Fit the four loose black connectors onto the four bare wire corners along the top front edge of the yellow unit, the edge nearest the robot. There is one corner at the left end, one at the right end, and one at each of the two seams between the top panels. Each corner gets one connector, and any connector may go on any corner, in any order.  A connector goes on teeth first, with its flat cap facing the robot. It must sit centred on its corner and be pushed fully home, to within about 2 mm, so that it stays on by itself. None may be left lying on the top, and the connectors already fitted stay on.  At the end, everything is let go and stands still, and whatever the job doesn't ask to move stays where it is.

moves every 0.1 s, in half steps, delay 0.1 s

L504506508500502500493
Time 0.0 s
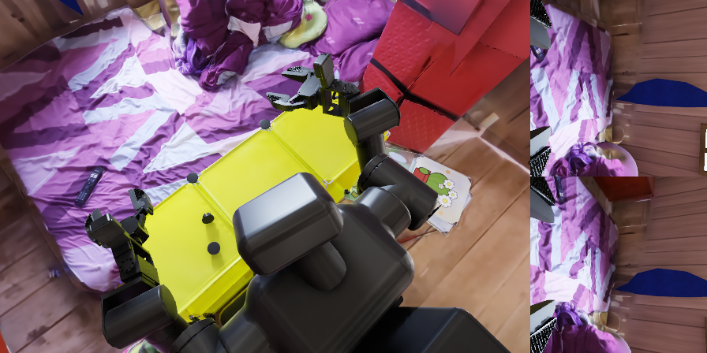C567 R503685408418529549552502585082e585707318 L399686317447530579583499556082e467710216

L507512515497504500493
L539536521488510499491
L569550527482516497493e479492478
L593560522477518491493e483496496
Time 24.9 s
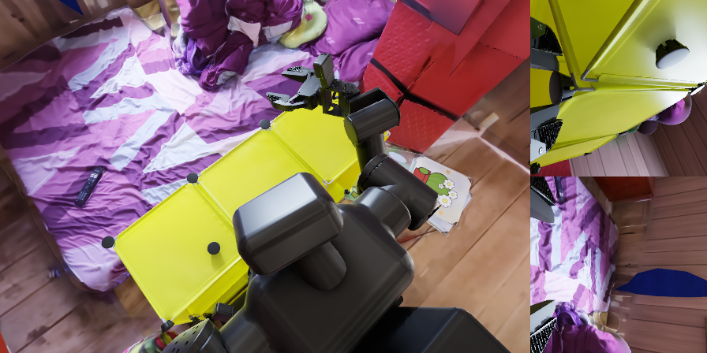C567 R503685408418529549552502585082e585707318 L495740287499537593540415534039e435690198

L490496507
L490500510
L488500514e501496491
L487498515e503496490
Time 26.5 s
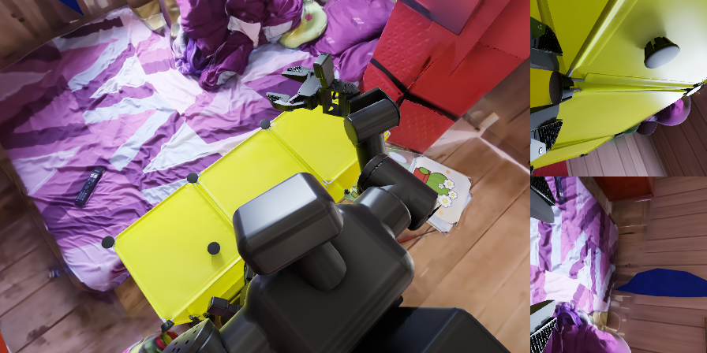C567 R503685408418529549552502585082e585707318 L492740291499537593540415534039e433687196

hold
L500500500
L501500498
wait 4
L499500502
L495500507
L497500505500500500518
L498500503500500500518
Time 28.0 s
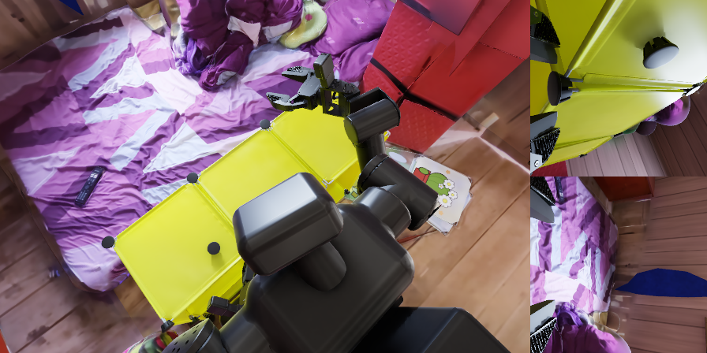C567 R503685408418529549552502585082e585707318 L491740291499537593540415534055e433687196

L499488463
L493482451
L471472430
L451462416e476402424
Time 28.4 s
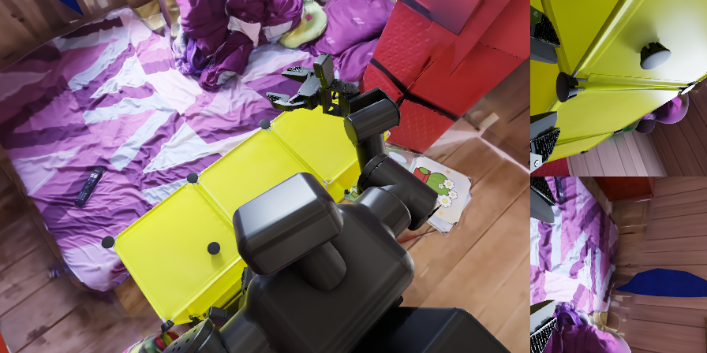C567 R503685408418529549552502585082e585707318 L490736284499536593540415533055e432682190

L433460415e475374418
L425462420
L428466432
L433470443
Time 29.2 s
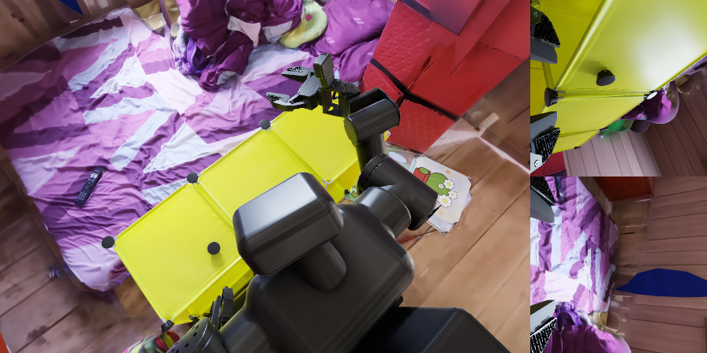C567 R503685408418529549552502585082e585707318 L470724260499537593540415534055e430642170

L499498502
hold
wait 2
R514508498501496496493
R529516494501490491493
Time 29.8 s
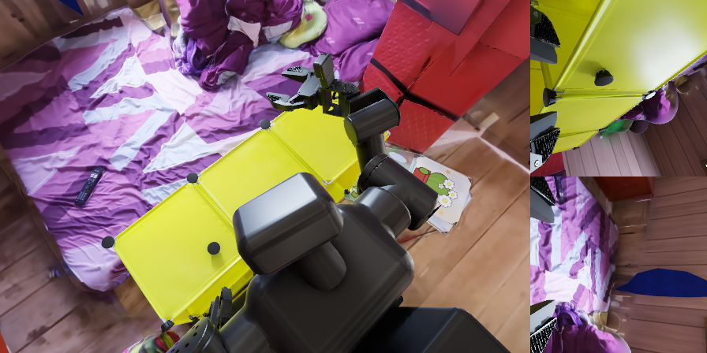C567 R503685408418529549551502586082e587707318 L470724260499537593540415534055e430641170

R565536487501480481491
R592552482501472474494
R612564481502470467493
R615566476498470464495
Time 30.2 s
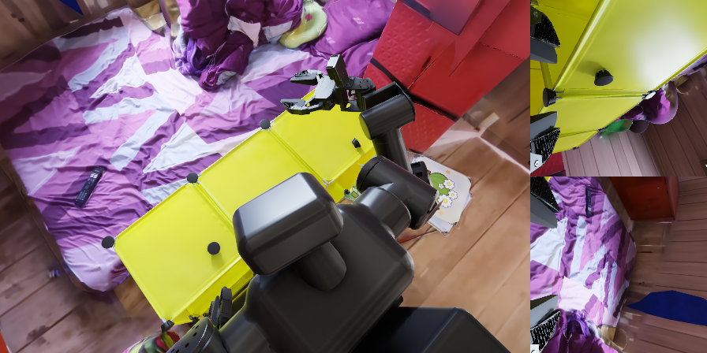C567 R516691404415540535535494593073e603700317 L470724260499537593540415534055e430641170

R618564476495470462494
R618564476493468461495
R616562474493468461494
R616562474491468461495
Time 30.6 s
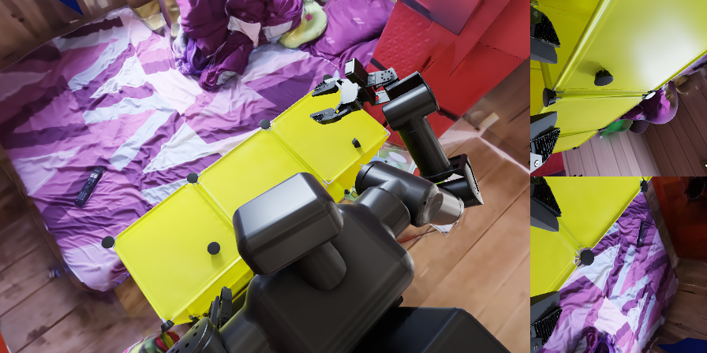C567 R538703398422562513509491599067e621686316 L469724260499537593540415534055e430641170

R615560473489468460493
R617560473489468460495
R616558472488466462493
R614558471486466461495e530426524
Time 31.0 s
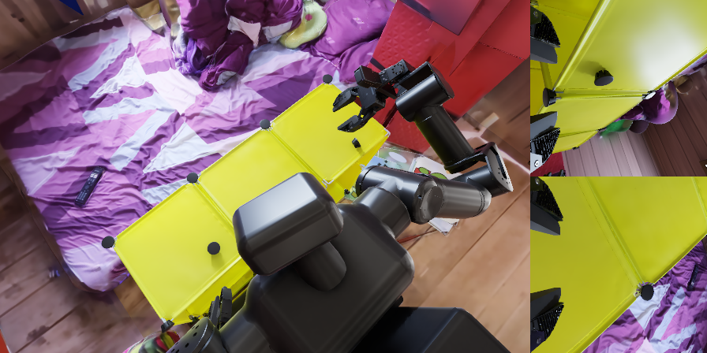C567 R560715391442581490482499598060e630672319 L469724260499537593540415534055e430641170

R603550475487470464500e526424526
R595544474486472468500
R567532481491480479500
R543522488495488487500
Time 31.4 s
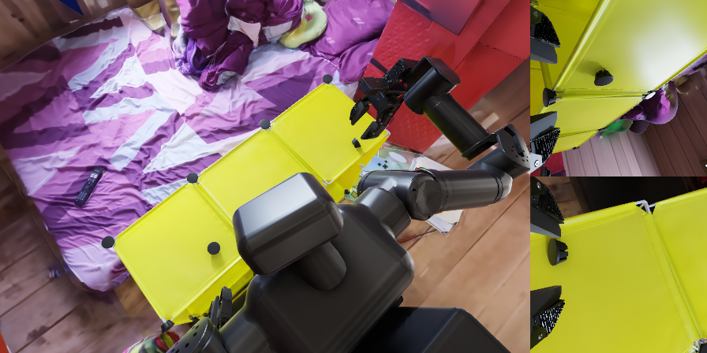C567 R579724387466590473463513592056e634661323 L469724260499537593540415534055e430641170

R519510494497496493500e507468507
R507504497e507472507
R506500499
hold
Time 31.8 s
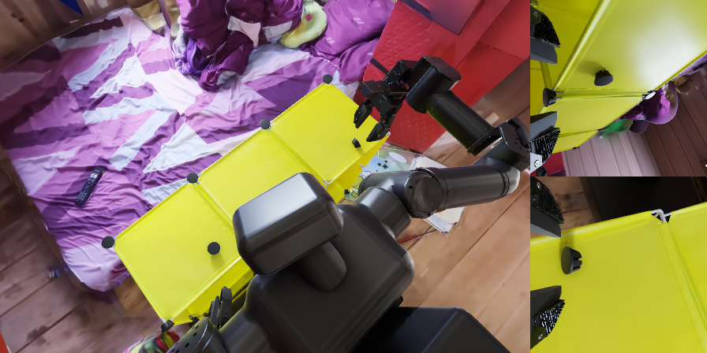C567 R583726385471591471461516590056e635656325 L469724260499537593540415534055e430641170

hold
hold
R500514497
R499526492501500498500
R496544485
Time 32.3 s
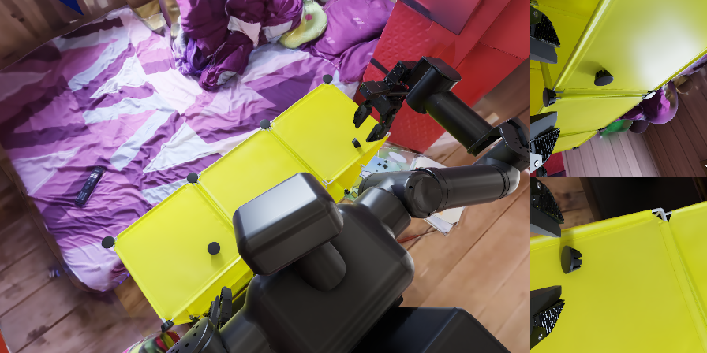C567 R583727386470591472461516591056e635656325 L469724260499537593540415534055e430641170

R493550483500500497500e502486504
R496540485e503482507
R498528486
R499516492
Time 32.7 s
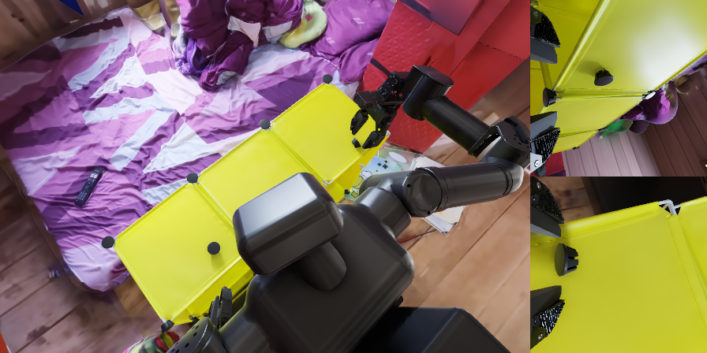C567 R582735384472592472461515591056e635655325 L469724260499537593540415534055e430641170

R499506494
hold
hold
R500502497498500499469
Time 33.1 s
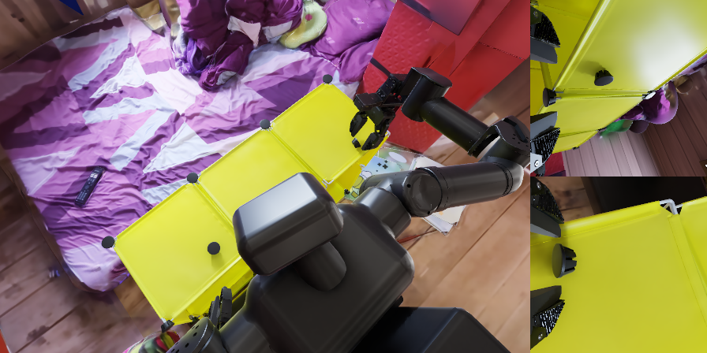C567 R582736383472592472461516591056e635655325 L469724260499537593540415534055e430641170

R501504496498500499469
R501504496500500500475
R501504496500500500486
R501502496500500500486
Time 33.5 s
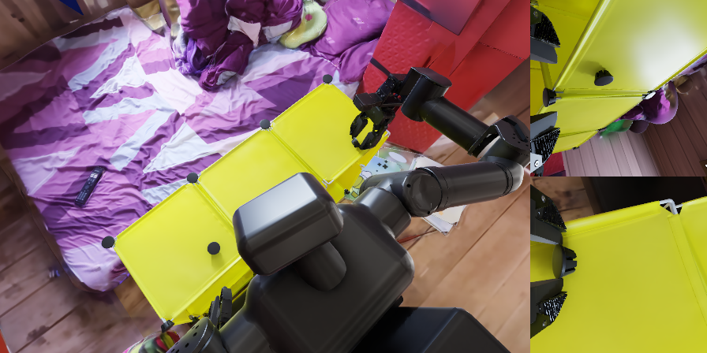C567 R581736383472592472461516591039e635655325 L469724260499537593540415534055e430641170

R501502496500500500486
R501504498
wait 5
R501494498
R501484498
R497460493497506505490
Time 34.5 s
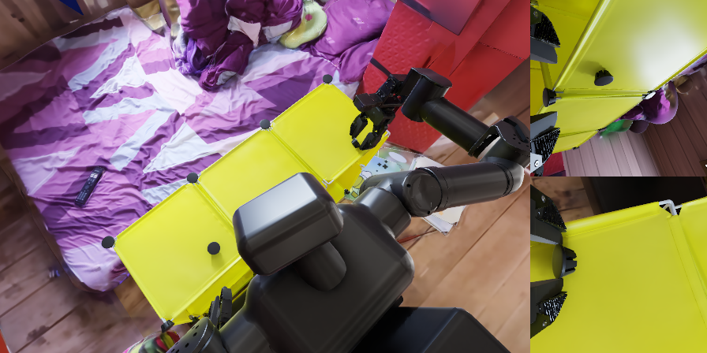C567 R581736382472592472461516591039e635655324 L469724260499537593540415534055e430641170

R492440494497512510490
R481436472491526523490
R471438448485538536490e515510420
R470454432481544538490e512512403
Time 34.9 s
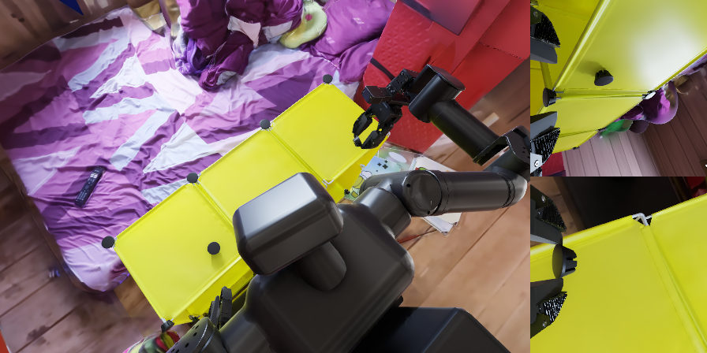C567 R579725377457585470472518594039e637656316 L469724260499537593540415534055e430641170

R473466424479544534490
R470480418476544530490
R469486416473546528490
R467498418471548524490
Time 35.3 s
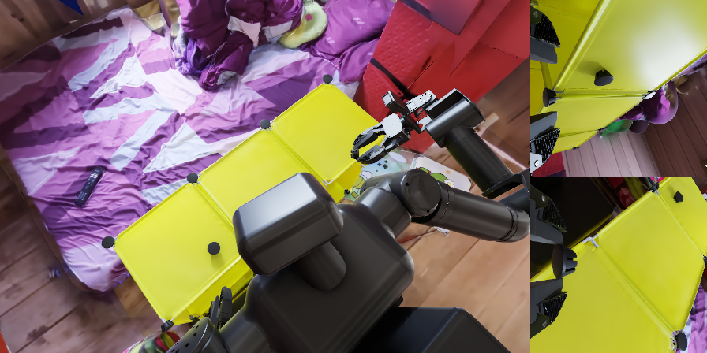C567 R573720361429567477498531595039e637660294 L469724260499537593540415534055e430641170

R467508418471548521490
R465522419470548518490
R466534424468548514490
R464548437467548511490e460492415
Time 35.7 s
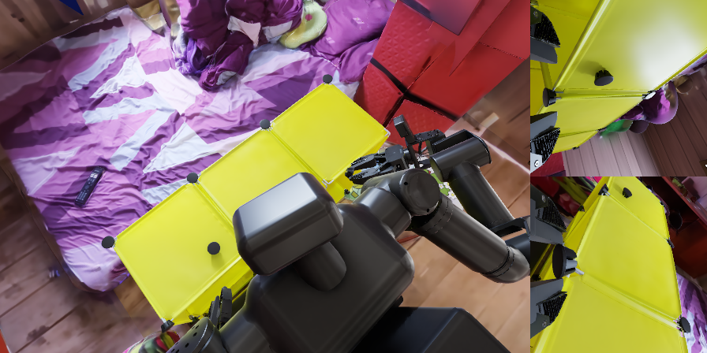C567 R567723345415552493525552582039e630663271 L469724260499537593540415534055e430641170

R463560449467550508490e460488428
R467566464471546506490
R467564481475542504490
R473544496483528503490e484506484
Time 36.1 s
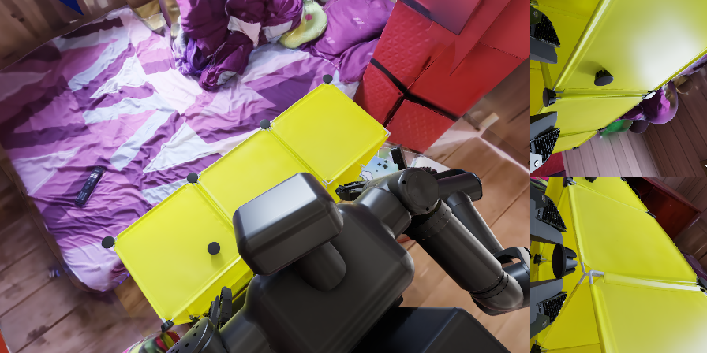C567 R560736337414549512547568557039e622663257 L469724260499537593540415534055e430641170

R485526497490516503490e504490498
R498514496496508499490
R501506496
hold
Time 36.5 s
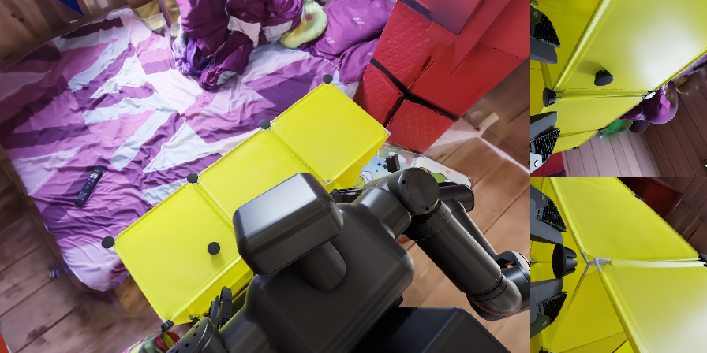C567 R558741336415549519552572547039e620663255 L469724260499537593540415534055e430641170

hold
hold
R494498505
R490498510502500501490
R488498514e524488522
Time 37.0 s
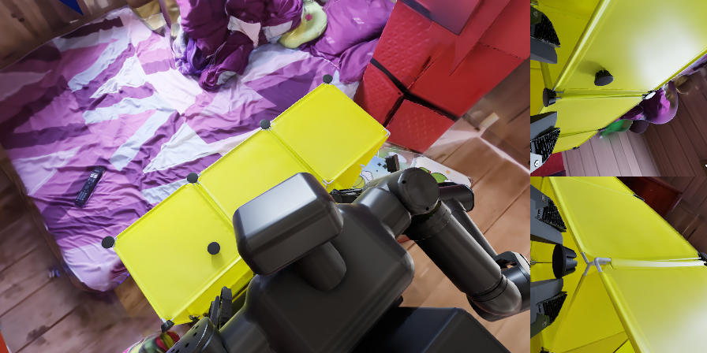C567 R557741336415549519552572546039e621663255 L469724260499537593540415534055e430641170

R490498510e532478528
R498502503
R500500507
R499496512e526480529
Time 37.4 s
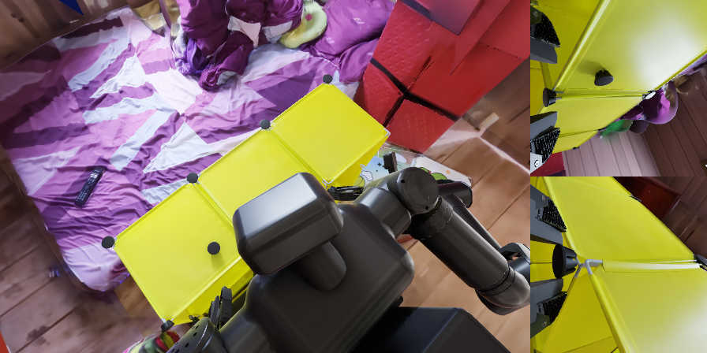C567 R555740338415549519551572547039e624660259 L469724260499537593540415534055e430641170

R500494514e533472533
R497498508
R491500509
R489500512e519488528
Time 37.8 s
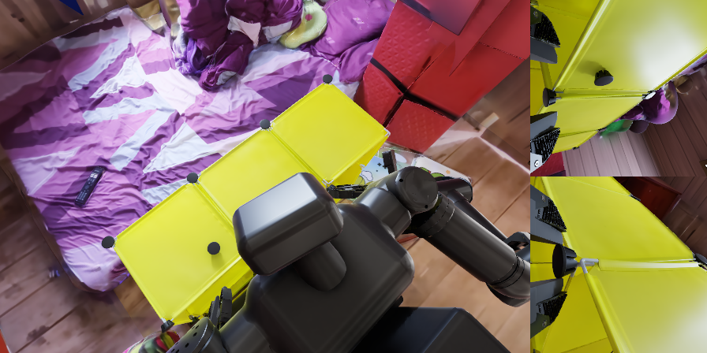C567 R555740339415549519552572546039e628657264 L469724260499537593540415534055e430641170

R487498515e525484535
R491498513
R491496513
R492496511
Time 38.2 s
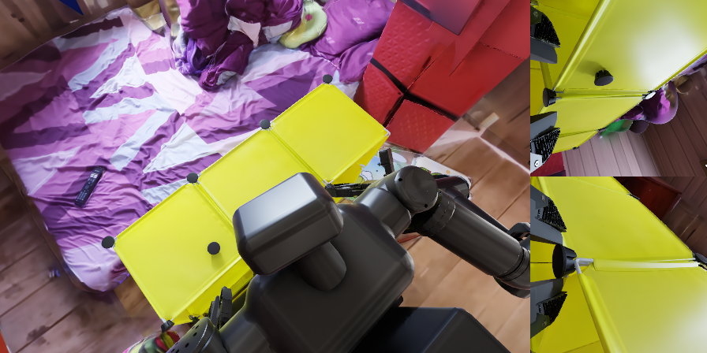C567 R553740341415549519552572546039e631655268 L469724260499537593540415534055e430641170

R492498511e514490525
R493498510e518486527
R495498507
R498498506
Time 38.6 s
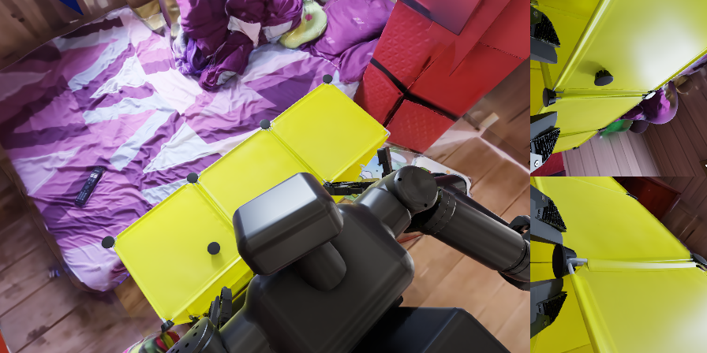C567 R552740342415549519552572547039e633654271 L469724260499537593540415534055e430641170

R497498508
R494498508
R493498510e509494519
R500500500500500500490
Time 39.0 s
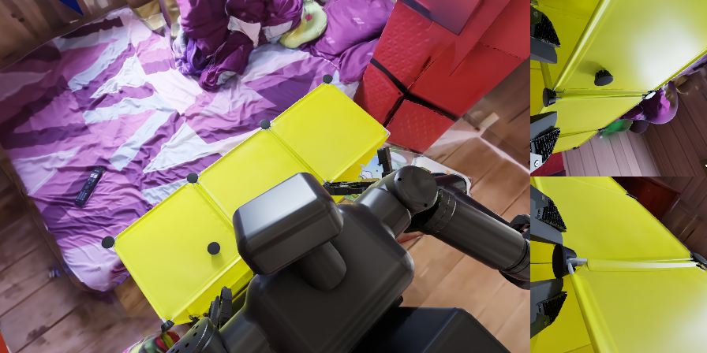C567 R552740342415549519552572546039e633654272 L469724260499537593540415534055e430641170

hold
hold
hold
hold
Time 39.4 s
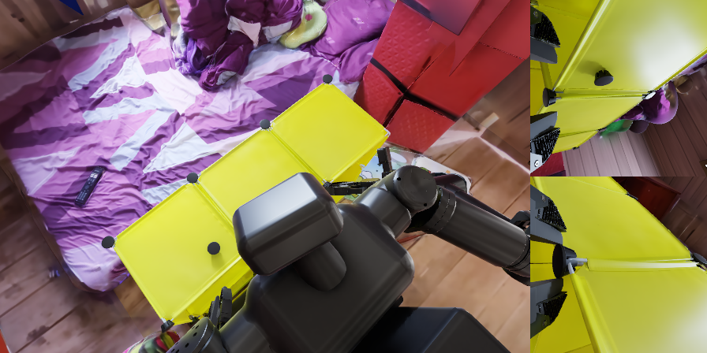C567 R552741342415549519552572546039e634653273 L469724260499537593540415534055e430641170

R500500500
R502500497502500501490
hold
hold
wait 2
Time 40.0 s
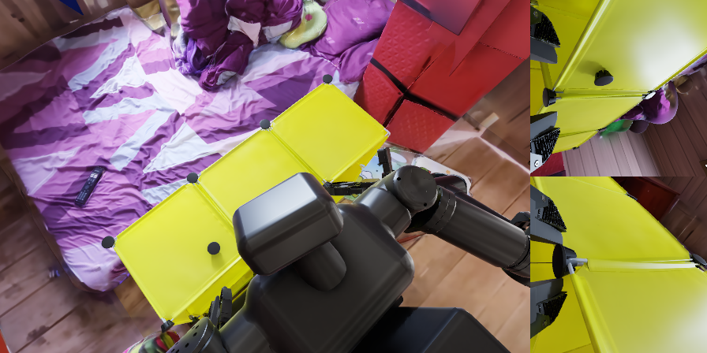C567 R552741342415549519551572547039e634653273 L469724260499537593540415534055e430641170

R498498503
R494500508
R495500507500500500517
R498500503502500501517
R498498503502500501514
R499500502501500498507e504496508
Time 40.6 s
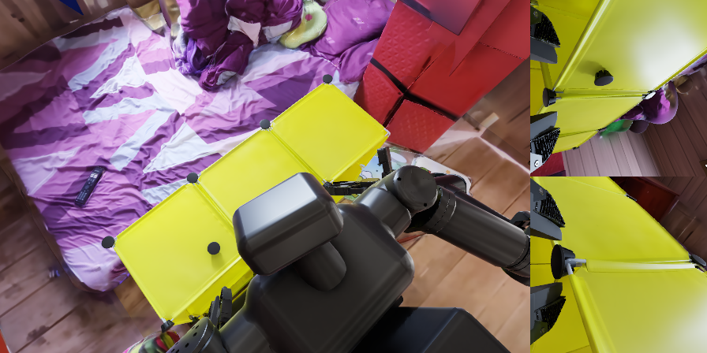C567 R552740343414548519551572547051e634653273 L469724260499537593540415534055e430641170

Re504496508
hold
hold
hold
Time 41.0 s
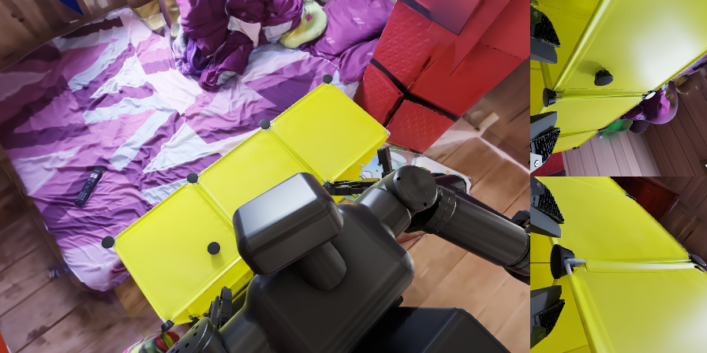C567 R552740343415548519551572547055e635652273 L469724260499537593540415534055e430641170

hold
R507496500
R514490498
R533474492496502502500
R546460484493506503500
R508436471483512507500
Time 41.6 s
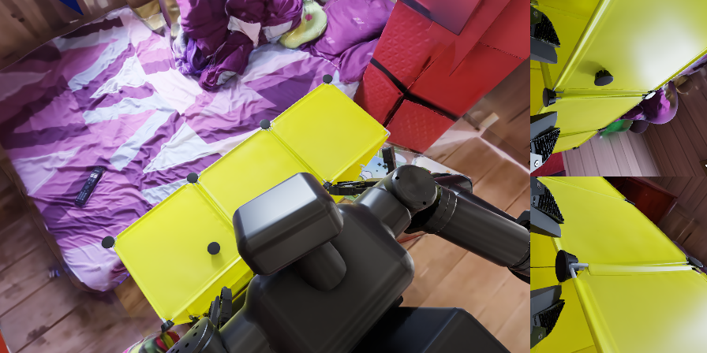C567 R555737341414547519550574545055e635648272 L469724260499537593540415534055e430641170

R460412459470518515500e496424478
R412418458467514518500e501450496
R397440459468510517500
R377456459467508516500
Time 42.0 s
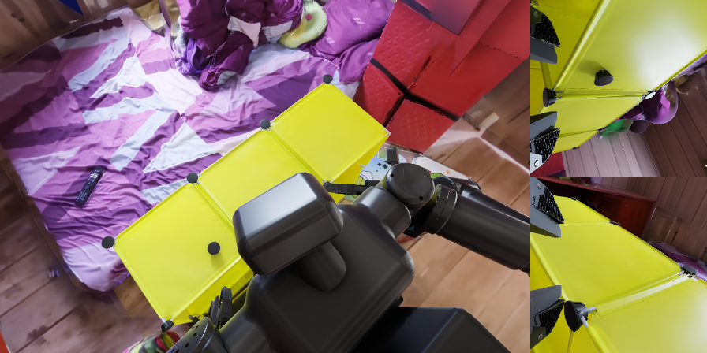C567 R545722335412542521546586522056e635638269 L469724260499537593540415534055e430641170

R372470459464506513500
R366478457461504514500
R366486457457504512500
R366488457454500506500
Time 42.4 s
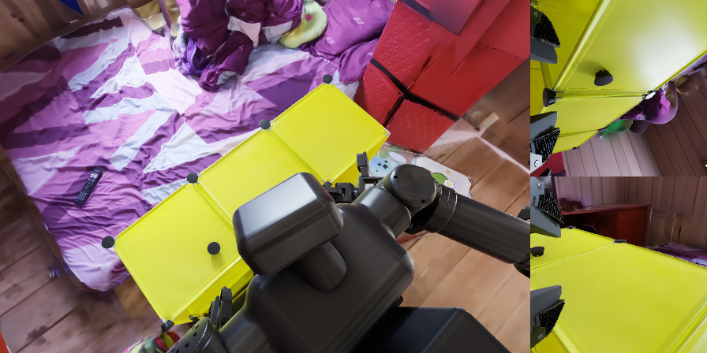C567 R520718326410541514540591494056e635649275 L469724260499537593540415534055e430641170

R366490454450498504500
R368490451448494497500
R369490446444490492500
R379488446446488483500e389660542
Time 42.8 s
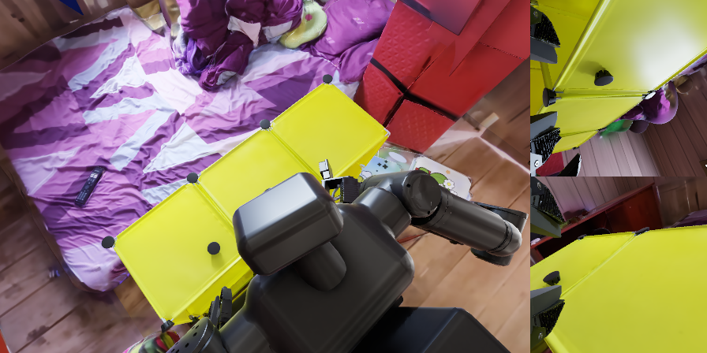C567 R495718317411546497543581461056e628674286 L469724260499537593540415534055e430641170

R388492443446486476500e357652529
R403492443449488471500
R419498445453486466500
R432506447459488464500
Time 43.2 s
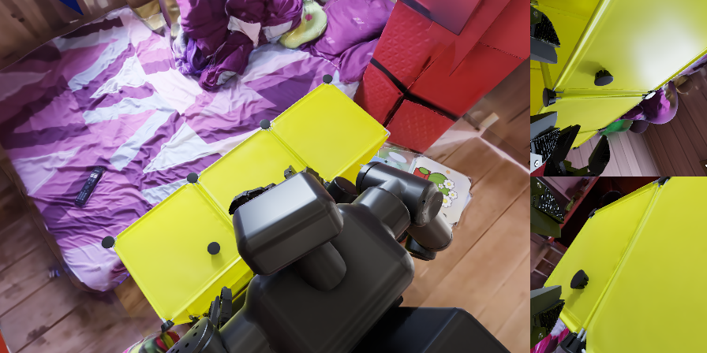C567 R476719305424558470562549439056e602701293 L469724260499537593540415534055e430641170

R439516454466490461500e364548575
R451524455471490462500e384526584
R462530461479490461500
R474524471486494471500
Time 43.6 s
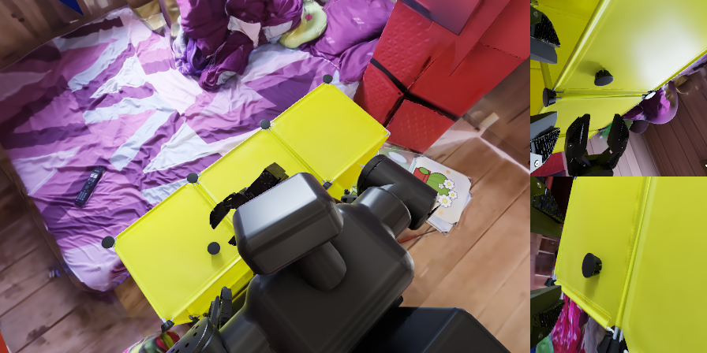C567 R466723296445566449575514435056e577711305 L469724260499537593540415534055e430641170

R487518484494496481500
R496510492497498490500e481494538
R498504499e494496523
R499502504
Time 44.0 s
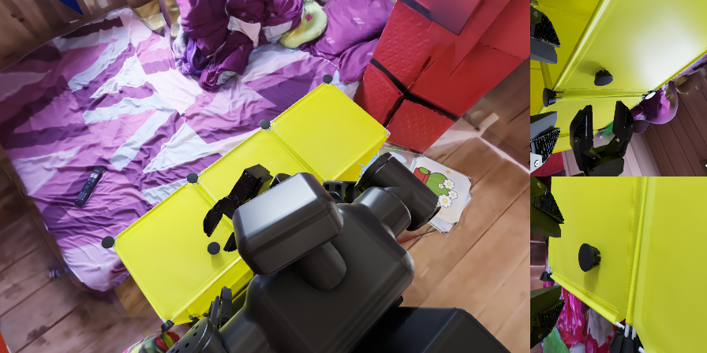C567 R464726292454569445578501437056e568710317 L469724260499537593540415534055e430641170

hold
hold
R494518501502500501500
R488532499501500506500
R487546491
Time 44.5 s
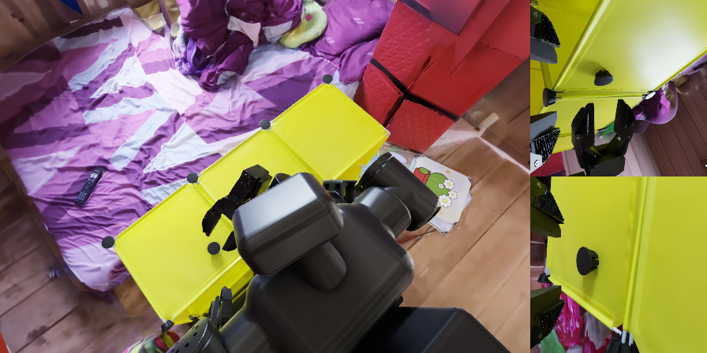C567 R462728292453569445578503437056e568710317 L469724260499537593540415534055e430641170

R486552488499502502500e517496514
R489538487e511492530
R495526494
R495508497
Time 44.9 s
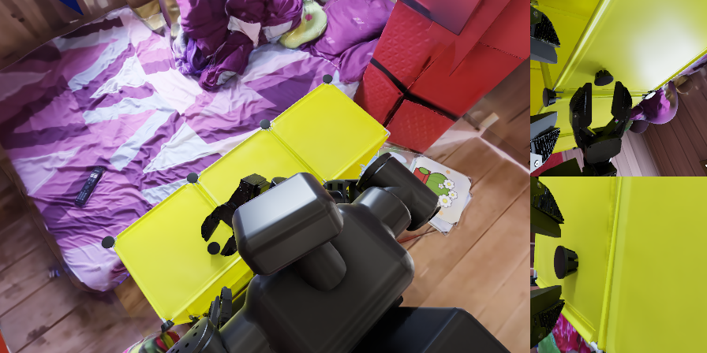C567 R460736290451568445577504437056e571710319 L469724260499537593540415534055e430641170

R500504497e500498510
hold
hold
hold
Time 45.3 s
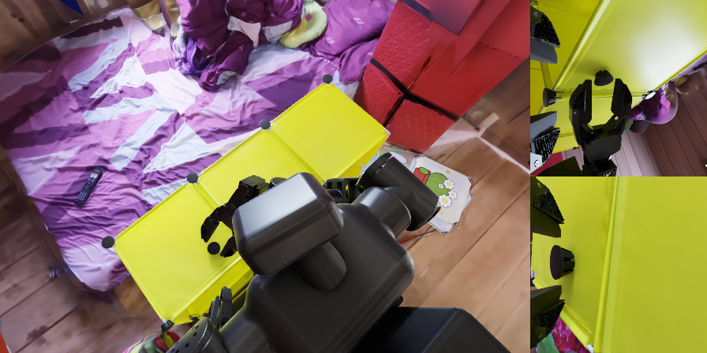C567 R460737290452568445577504437056e571709320 L469724260499537593540415534055e430641170

hold
R498498499500500500469
R500498497500500500469
R500498497500500500475
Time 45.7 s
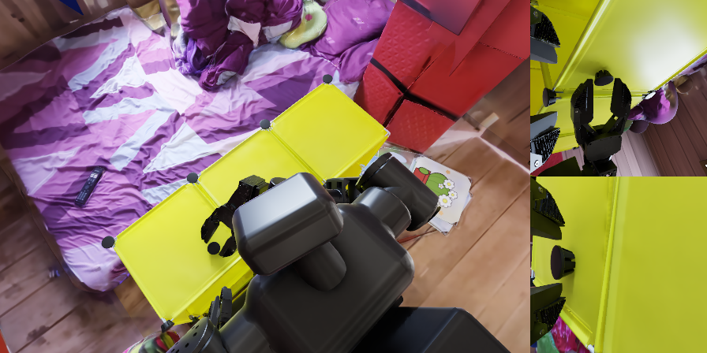C567 R460737290452568445577504437045e571709320 L469724260499537593540415534055e430641170

R501500498500500500486e501496516
R500500500500500500486e501496516
R500500503502500501486
hold
